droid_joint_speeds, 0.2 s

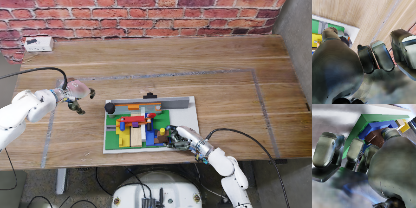R joints -78 -14 -1 -103 -24 23 25, 406 -32 61, -1 97 -26, -100 -1 0, 19, tips 43 -146 237, 43 -175 238, 32 -140 150, 53 -143 142, 67 -149 120. L joints 41 87 21 -115 16 -11 -31, 520 286 201, 1 -3 -100, 93 -35 2, 63, tips -13 131 242, -13 206 239, 4 149 142, 22 154 132, 41 162 118. Camera 0 22 1123, 48 -2 -88, -5 -100 0

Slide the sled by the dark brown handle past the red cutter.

[0.04, -0.02, -0.03, 0.01, 0.02, 0.00, 0.03, 0.63, -0.009, 0.030, 0.014, -0.005, -0.028, 0.010, 0.000, 0.000, 0.000, 0.000, 0.000, 0.000, 0.000, 0.000, 0.000, 0.00, 0.00, 0.00, 0.00, 0.00, 0.00, 0.00, 0.31, 0.000, 0.000, 0.000, 0.000, 0.000, 0.000, 0.000, 0.000, 0.000, 0.000, 0.000, 0.000, 0.000, 0.000, 0.000]
